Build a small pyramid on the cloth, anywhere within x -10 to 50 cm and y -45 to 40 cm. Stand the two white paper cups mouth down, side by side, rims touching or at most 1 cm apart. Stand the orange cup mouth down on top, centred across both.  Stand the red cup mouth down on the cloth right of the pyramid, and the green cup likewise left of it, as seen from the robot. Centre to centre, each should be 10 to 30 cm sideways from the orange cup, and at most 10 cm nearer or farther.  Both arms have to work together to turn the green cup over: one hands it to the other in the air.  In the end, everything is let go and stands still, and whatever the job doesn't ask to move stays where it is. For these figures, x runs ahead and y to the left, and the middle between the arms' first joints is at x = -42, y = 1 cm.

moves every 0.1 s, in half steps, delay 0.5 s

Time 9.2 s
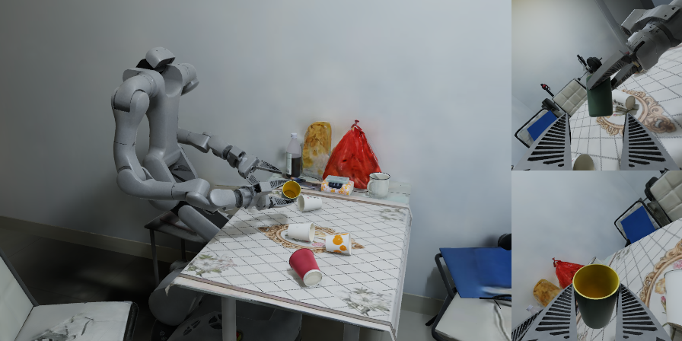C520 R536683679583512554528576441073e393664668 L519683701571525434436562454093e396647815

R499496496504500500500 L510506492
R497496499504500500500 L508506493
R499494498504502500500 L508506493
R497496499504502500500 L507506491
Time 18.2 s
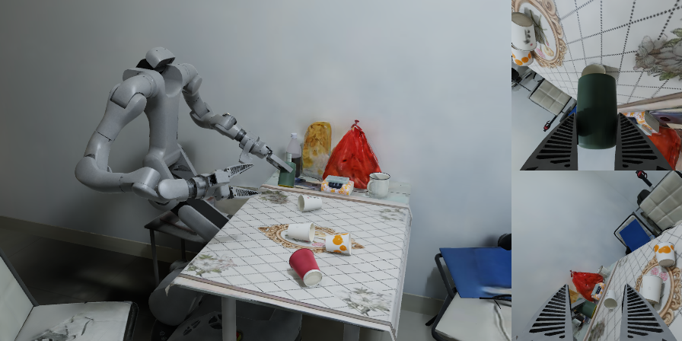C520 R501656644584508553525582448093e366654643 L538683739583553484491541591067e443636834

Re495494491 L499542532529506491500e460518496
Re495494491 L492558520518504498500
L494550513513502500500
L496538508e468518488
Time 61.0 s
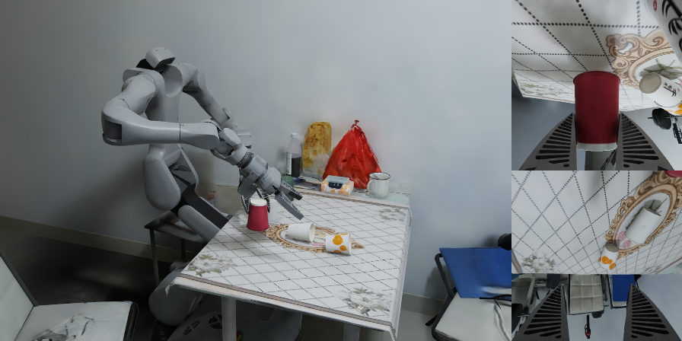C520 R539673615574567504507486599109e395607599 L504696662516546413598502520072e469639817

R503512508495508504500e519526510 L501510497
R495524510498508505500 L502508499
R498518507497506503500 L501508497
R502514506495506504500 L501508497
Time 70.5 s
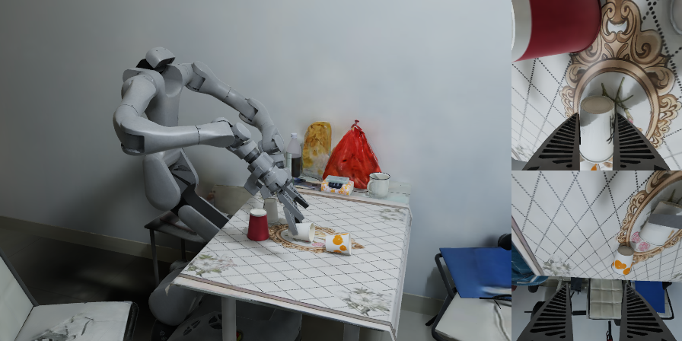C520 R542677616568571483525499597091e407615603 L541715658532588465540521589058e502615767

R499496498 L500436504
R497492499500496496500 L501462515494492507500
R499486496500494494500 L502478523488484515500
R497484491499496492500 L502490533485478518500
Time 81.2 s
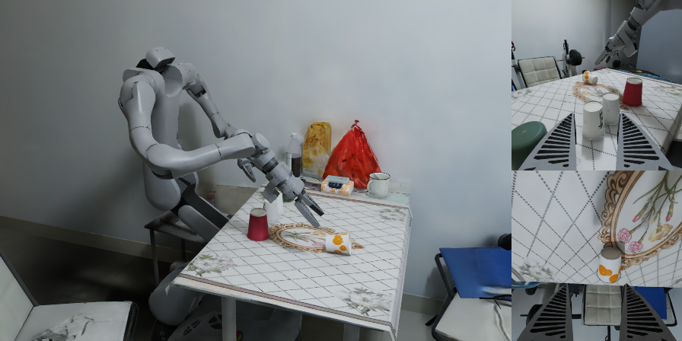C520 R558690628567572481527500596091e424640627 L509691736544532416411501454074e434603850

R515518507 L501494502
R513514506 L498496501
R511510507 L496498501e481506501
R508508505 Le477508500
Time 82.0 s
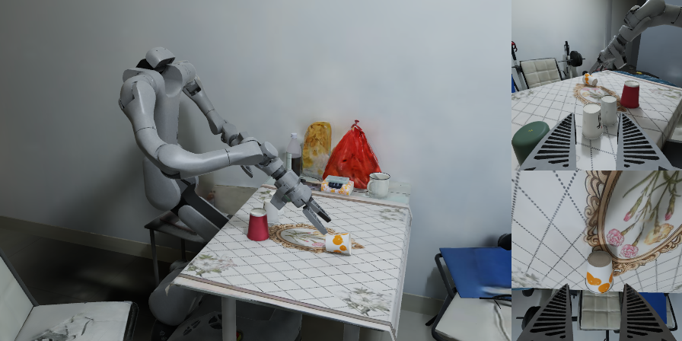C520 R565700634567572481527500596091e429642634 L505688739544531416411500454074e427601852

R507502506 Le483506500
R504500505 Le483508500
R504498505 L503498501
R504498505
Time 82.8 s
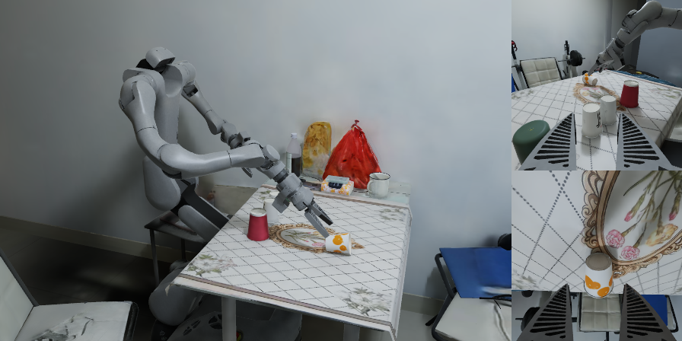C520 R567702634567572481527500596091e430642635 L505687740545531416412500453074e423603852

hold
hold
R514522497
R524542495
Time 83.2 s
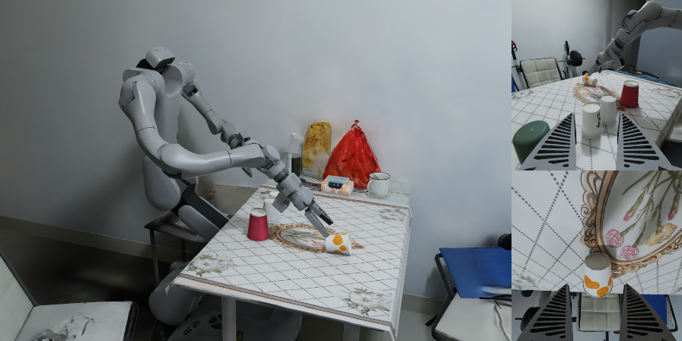C520 R567702634567572482527499596091e430642635 L505687740545531416412500453074e423603852

R524542495
R516522496
R512518498
R512522498
R512522498
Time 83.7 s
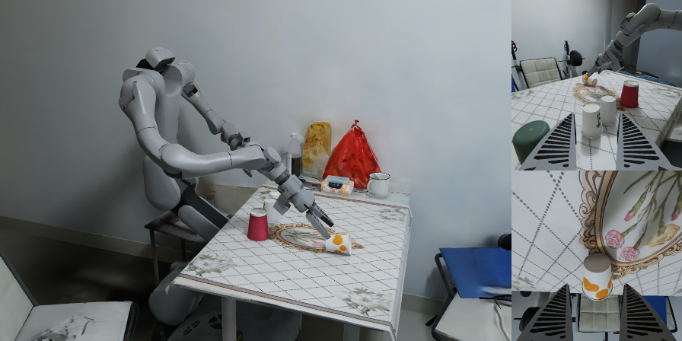C520 R569707634567572482527500596091e431642636 L505687740545531416412500453074e422603852

R510516498
R508512499
R506510500
R506510498
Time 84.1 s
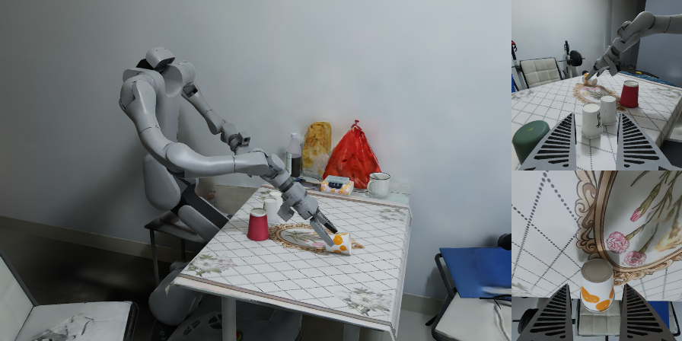C520 R572712633567572482527500596091e434642639 L505687740545531416412500453074e422603852

R506510498
R506508498
R506508500
R504506500
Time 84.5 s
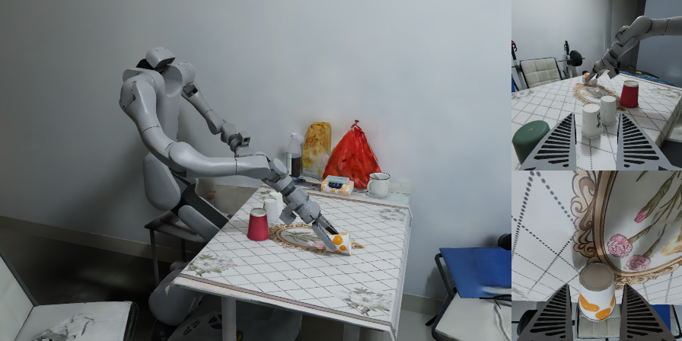C520 R574715633567572482527500596091e435642640 L505687740545531416412500453074e422603852

hold
hold
hold
hold
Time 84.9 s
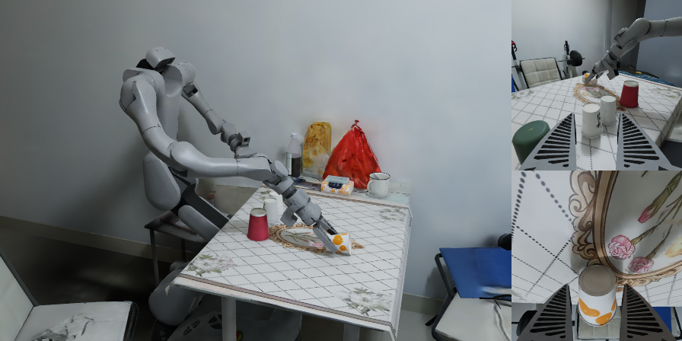C520 R575716632567572482527500596091e436641641 L505687740545531416412500453074e422603852

R500500500500502500495
R500500500500502500495
R499500498500502500492
R499500496500500500492
R499500498500500500492
R500502500500500500492
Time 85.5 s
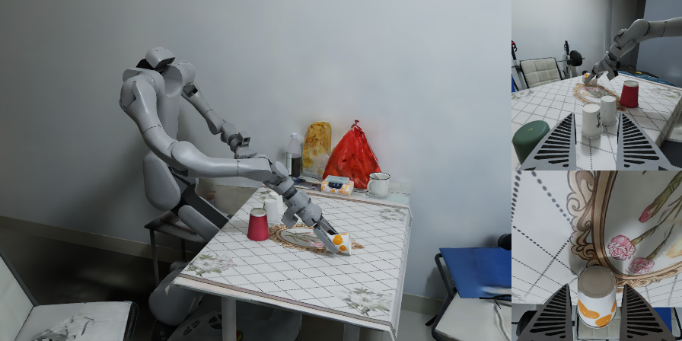C520 R575717633567572482527499596090e436641642 L505687740545531416412500453074e422603852

R498500501500500500492
R498500501500500500492
R500500500500500500492
R499500498500500500492
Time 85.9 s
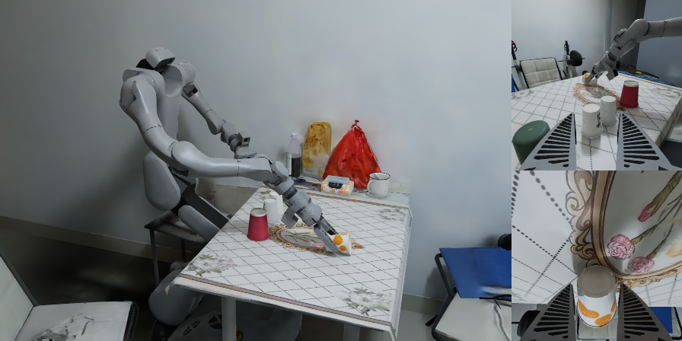C520 R575717632567571481527500596077e436641642 L505687740545531416412500453074e422603852

R499500498500500500492
R499500498500500500492
R500500500500500500495
R500500500500500500495
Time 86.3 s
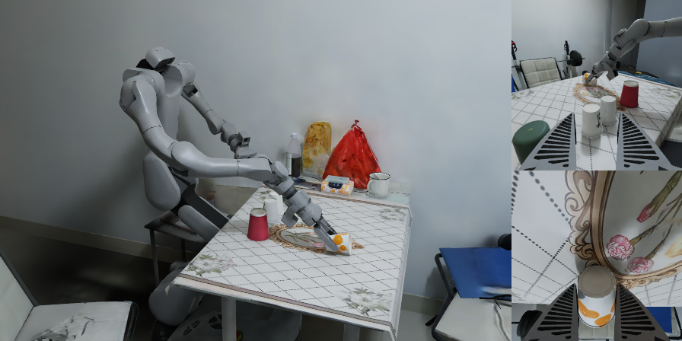C520 R575717633568571481527499596066e436641642 L505687740545531416412500453074e422603852

R492462503502500499506
R483426506
R477434519508500499500
R473458531517500500500
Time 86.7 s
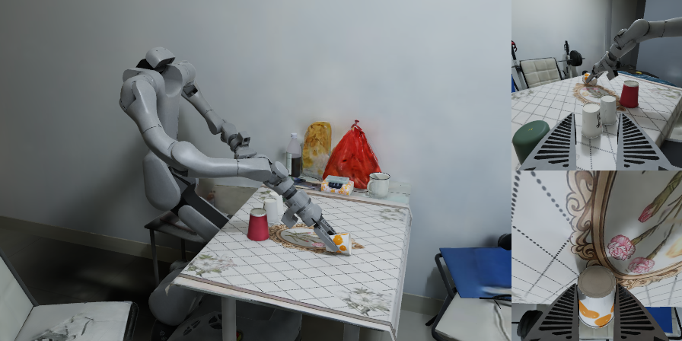C520 R575717632567571481527500596064e436641641 L505687740545531416412500453074e422603852

R467470542525504505500
R462470548529506509500
R464474552528508513500
R462480553528508517500
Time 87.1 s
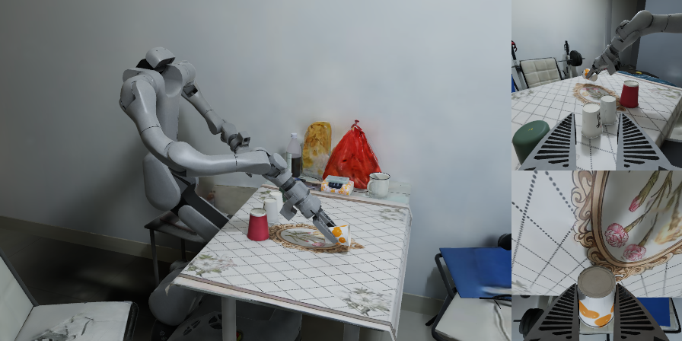C520 R573706634568571483528496596064e434641638 L505687740545531416412500453074e422603852

R464478558528510519500
R467478555528512519500
R470478556527512520500
R469480554527512522500e527480503
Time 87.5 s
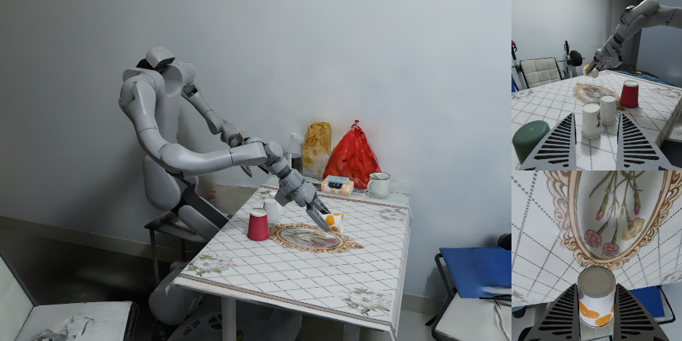C520 R567700641565576493532481593064e433641637 L505687740545531416412500453074e422603852

R471478553527514522500e523476494
R472478538524518523500
R472478540524518523500
R474476533523518521500
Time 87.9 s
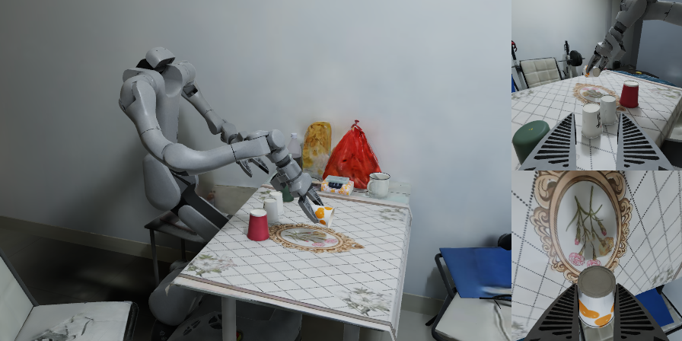C520 R558695653551586506545467583064e437639640 L505687740545531416412500453074e422603852

R477472524523520521500
R474474529523518521500
R475474531523518521500
R475478535523518521500
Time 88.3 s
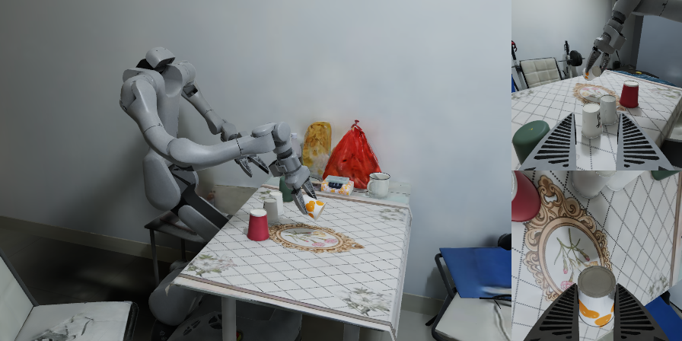C520 R551693665539590518558461572064e441635639 L505687740545531416412500453074e422603852

R475480535524520523500
R472482538524518523500e502476482
R471480536523518521500
R475478537523520521500
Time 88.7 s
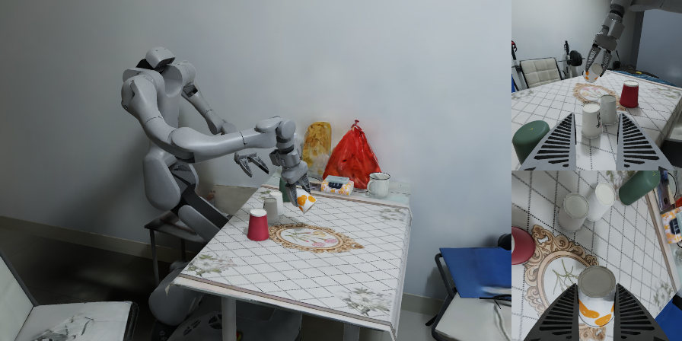C520 R544688675525591533574460555064e443627630 L505687740545531416412500453074e422603852

R469482543525518523500
R465488545525518523500
R464488545525518523500e484494480
R464486545526518524500e485490476
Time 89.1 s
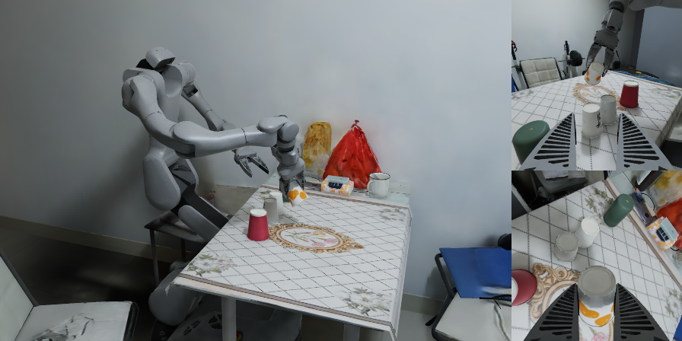C520 R538685683516588545585465540064e443624628 L505687740545531416412500453074e422603852

R473480536523520521500
R470482541523520521500
R466486547525520523500
R466488547525520523500e473504478
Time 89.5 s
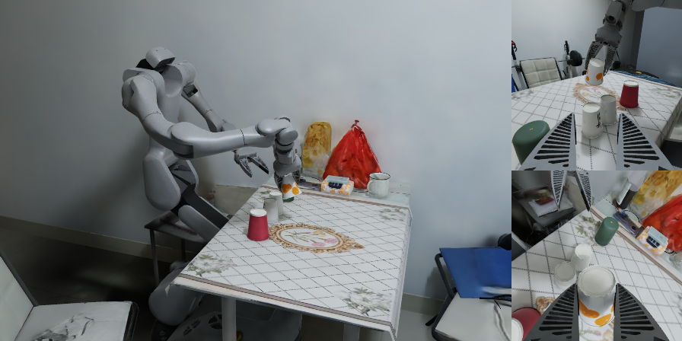C520 R531681693509580559594473522064e441624626 L505687740545531416412500453074e422603852

R468494542522516520500e473500478
R476496528519514516500
R485500518510508511500
R493518505503504503500
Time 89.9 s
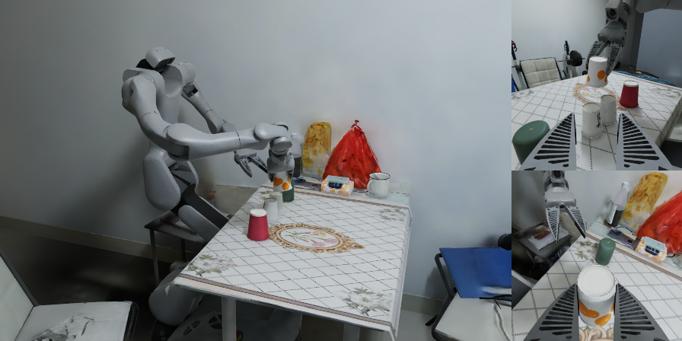C520 R525677702506570572599486505064e437625623 L505687740545531416412500453074e422603852

R501524502e496498495
R499526503e499494496
R504516499
R504512499
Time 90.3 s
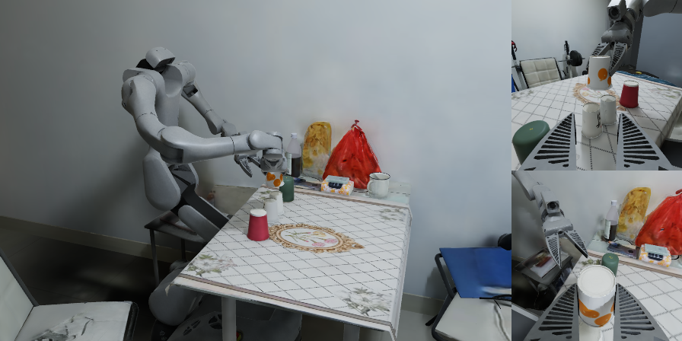C520 R519676710506559581600500493064e432626620 L505687740545531416412500453074e422603852

R501514502
R499514503
R499514503
R499516503e503492497
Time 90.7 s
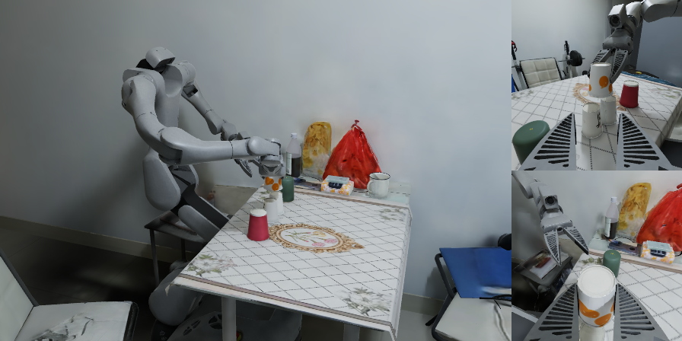C520 R519680711507558581600500492064e431627620 L505687740545531416412500453074e422603852

R499516503e504490494
R506500498
R504498499
hold
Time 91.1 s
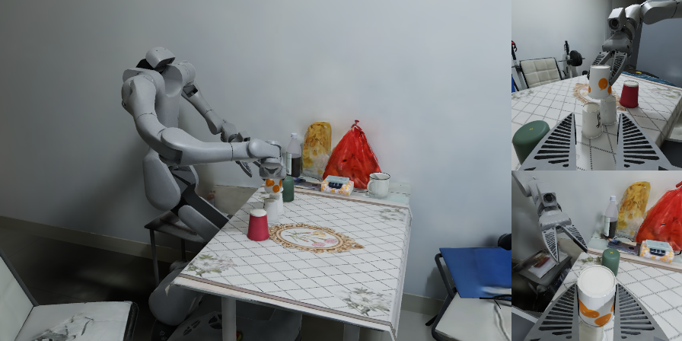C520 R519682710507558581600500492064e431627620 L505687740545531416412500453074e422603852

hold
hold
hold
hold
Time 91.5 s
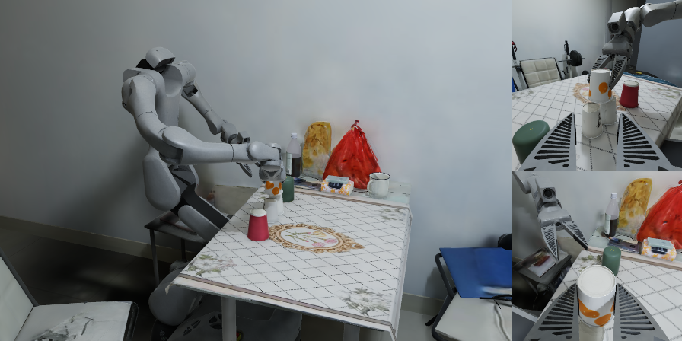C520 R519684711507558581600500492064e432626619 L505687740545531416412500453074e422603852

R500508500
R500514500
R498516501
R496516501
R496516501
R496516501
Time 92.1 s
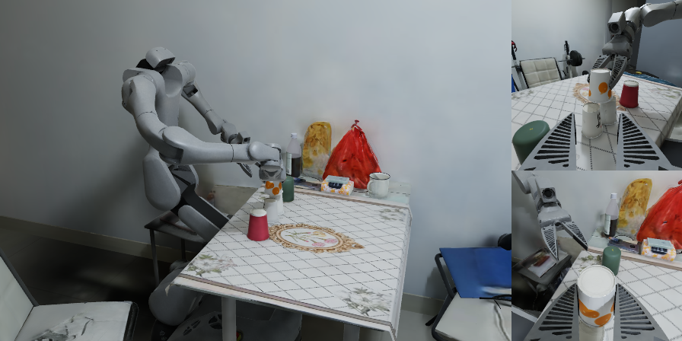C520 R519684711507558581600500492064e432626620 L505687740545531416412500453074e422603852

R497516499
R497516499e504492499
R496510501e505492496
R504498499
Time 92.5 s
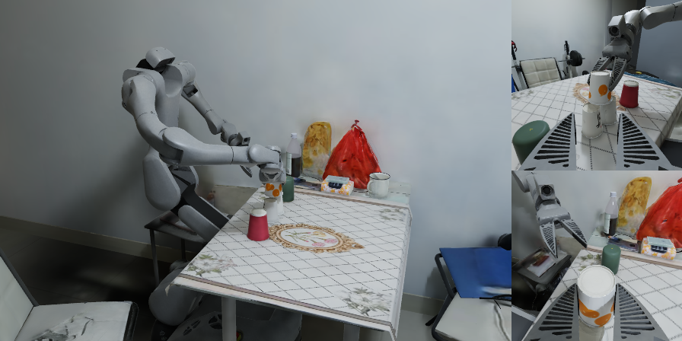C520 R519687710507558581600500492064e431627620 L505687740545531416412500453074e422603852

hold
hold
hold
R502500499501500502518
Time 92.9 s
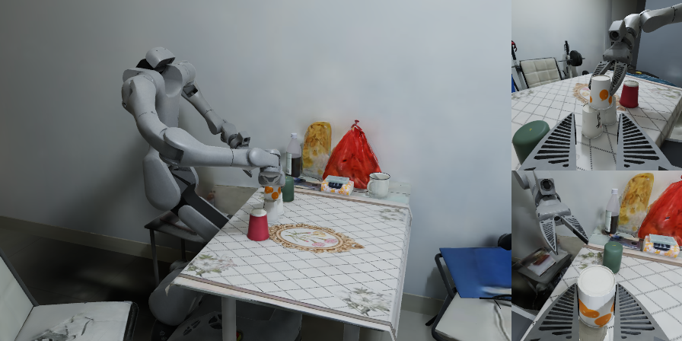C520 R518689711507558581600500492064e431627620 L505687740545531416412500453074e422603852

R502500499501500502518
R498498501500500500512
hold
hold
hold
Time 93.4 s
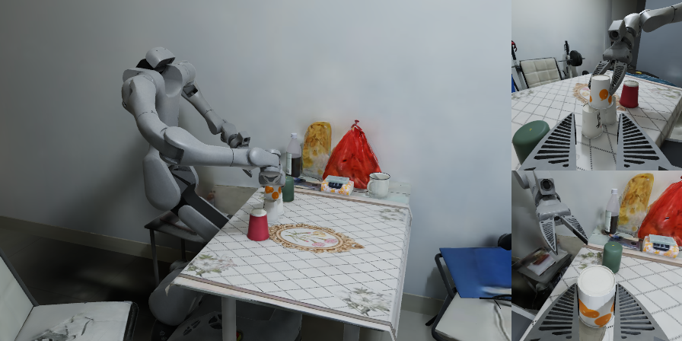C520 R519689710507558581600500492067e431627620 L505687740545531416412500453074e422603852

hold
R498474477
R497446456
R497424441
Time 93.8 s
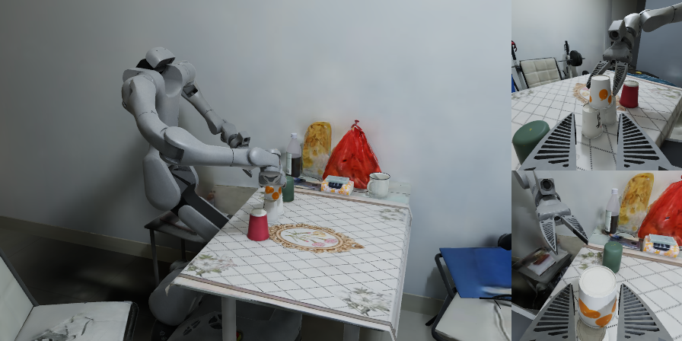C520 R518689710507558581600500492080e431626619 L505687740545531416412500453074e422603852

R496416437
R498404454
R500396470
R499414481
R499436485e502456482
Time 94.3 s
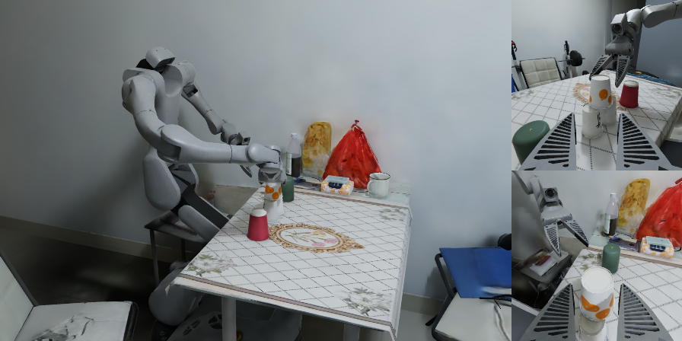C520 R518680704507557582600500492080e430622616 L505687740545531416412500453074e422603852

R497466492e502470489
R502486495
hold
hold
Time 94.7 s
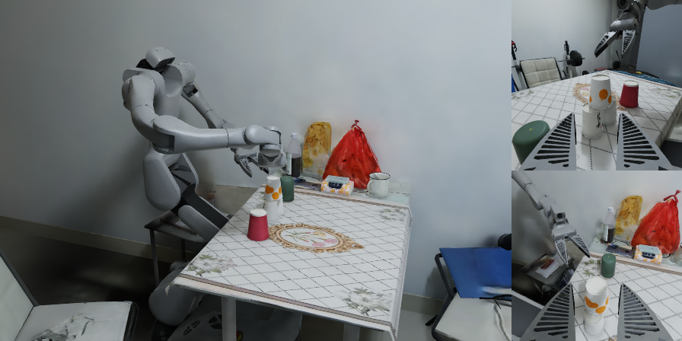C520 R518663697507558582600500491080e429615611 L505687740544531416412500453074e422603852

hold
hold
hold
hold
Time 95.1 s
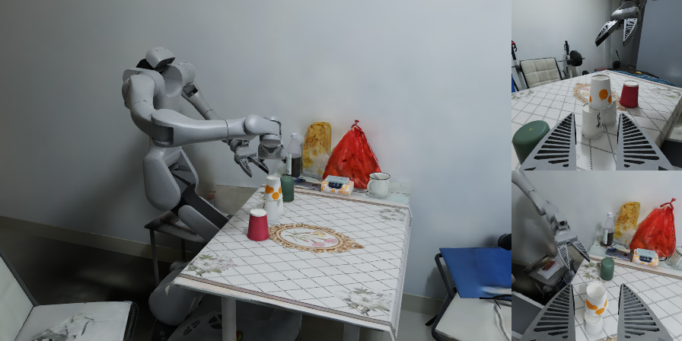C520 R518657696507558581600500492080e429611609 L505687740544531416412500453074e422603852

hold
hold
hold
hold
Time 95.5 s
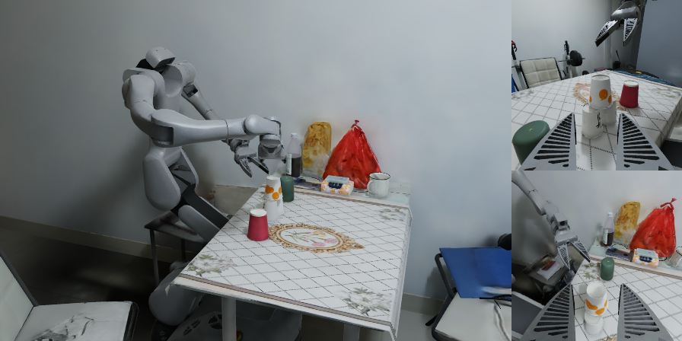C520 R518657696507558581600500492080e429611609 L505687740544531416412500453074e422603852

hold
hold
hold
hold
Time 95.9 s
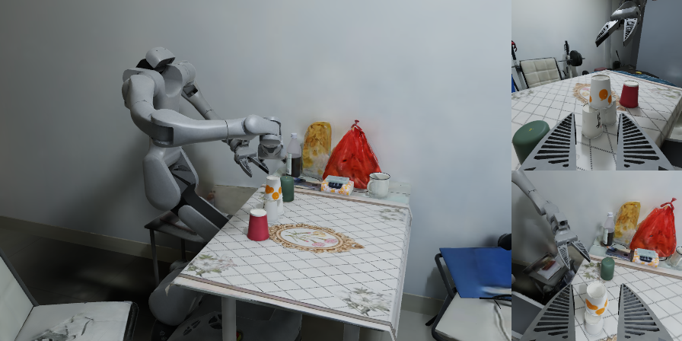C520 R518657696507558581600500492080e429611609 L505687740544531416412500453074e422603852

hold
hold
hold
hold
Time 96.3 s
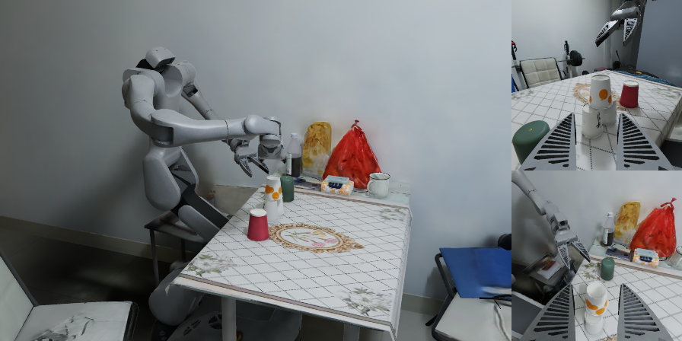C520 R518657696507558581600500492080e429611609 L505687740544531416412500453074e422603852

done
